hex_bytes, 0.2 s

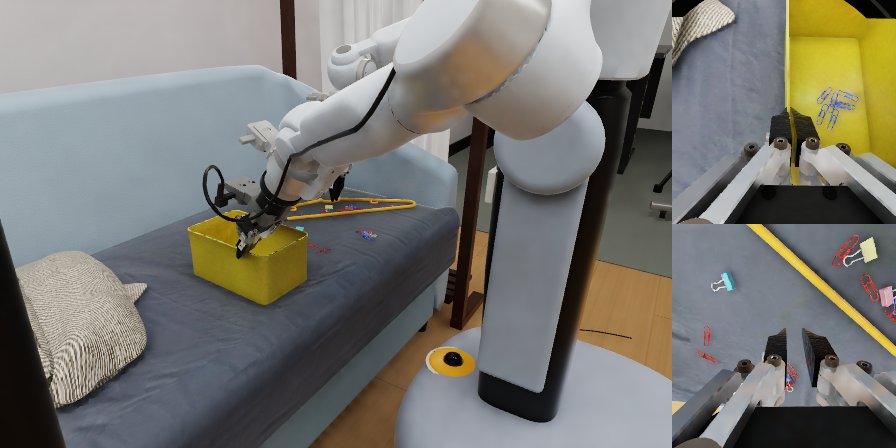R -3 415 1121, -10 99 -8, 60 12 79, 15. L -168 396 778, -47 81 35, 60 0 80, 3. Camera 484, 0 40 92, 100 0 0

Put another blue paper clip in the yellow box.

879A6E86F75C7C476AD9B800800800800800800FFF
